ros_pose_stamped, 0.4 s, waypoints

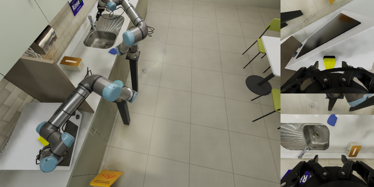R 374 -362 413, 47 0 -88, -2 100 -1, 88. L 296 915 307, 65 -28 -71, 40 92 0, 88. Camera -353 928 1293, 10 -47 -87, -98 -21 0
right_pose: {position: {x: 0.3741, y: -0.3616, z: 0.4129}, orientation: {x: -0.008, y: 0.970, z: -0.002, w: 0.241}}
right_gripper: {position: 0.0876}
left_pose: {position: {x: 0.2956, y: 0.9152, z: 0.3072}, orientation: {x: 0.190, y: 0.905, z: -0.079, w: 0.373}}
left_gripper: {position: 0.0876}

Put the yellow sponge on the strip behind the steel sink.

left_pose: {position: {x: 0.3005, y: 0.9119, z: 0.3018}, orientation: {x: 0.185, y: 0.906, z: -0.075, w: 0.373}}
left_gripper: {position: 0.0472}
